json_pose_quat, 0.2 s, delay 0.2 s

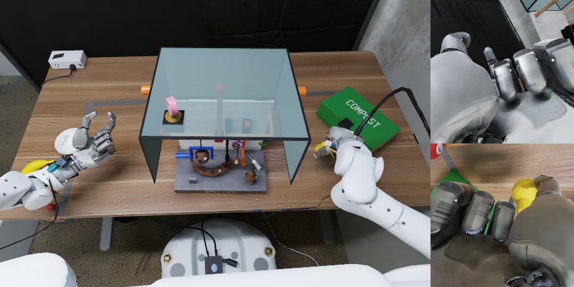R 442 -346 91, -3 3 -100, -68 73 4, 37, tips -64 -142 230, -63 -190 231, -28 -145 132, -7 -147 129, 13 -153 122. L 525 322 240, 30 -47 83, 24 -81 -54, 29, tips -67 148 218, -68 187 219, -33 152 123, -12 153 120, 8 160 113. Camera 33 31 868, 51 -3 -86, -7 -100 0
{"right": {"position": [0.442, -0.346, 0.091], "rotation": [0.009, 0.367, -0.930, -0.020], "gripper": 0.037, "thumb": [-0.064, -0.142, 0.230], "index": [-0.063, -0.190, 0.231], "middle": [-0.028, -0.145, 0.132], "ring": [-0.007, -0.147, 0.129], "little": [0.013, -0.153, 0.122]}, "left": {"position": [0.525, 0.322, 0.240], "rotation": [0.158, -0.115, 0.267, -0.944], "gripper": 0.029, "thumb": [-0.067, 0.148, 0.218], "index": [-0.068, 0.187, 0.219], "middle": [-0.033, 0.152, 0.123], "ring": [-0.012, 0.153, 0.120], "little": [0.008, 0.160, 0.113]}}

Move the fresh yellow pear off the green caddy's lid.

{"right": {"position": [0.421, -0.326, 0.081], "rotation": [-0.002, 0.334, -0.942, -0.019], "gripper": 0.000}, "left": {"gripper": 0.031, "thumb": [-0.067, 0.149, 0.218], "index": [-0.067, 0.186, 0.219]}}
